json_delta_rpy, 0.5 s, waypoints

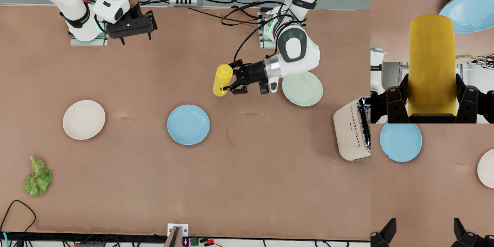R 342 -148 395, -1 0 -100, 24 -97 0, 88. L 397 168 209, 7 -90 -44, 100 9 -2, 62. Camera 861 29 1058, -32 -1 -95, -2 100 0

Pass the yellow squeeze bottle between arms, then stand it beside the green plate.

{"right": {"position": {"x": 2.7, "y": -3.9, "z": 0.5}, "rotation": {"roll": 0.2, "pitch": -0.4, "yaw": 0.1}, "grip": 1.00}, "left": {"position": {"x": -2.6, "y": 94.1, "z": 5.7}, "rotation": {"roll": -0.9, "pitch": -0.9, "yaw": 6.4}, "grip": 0.24}}
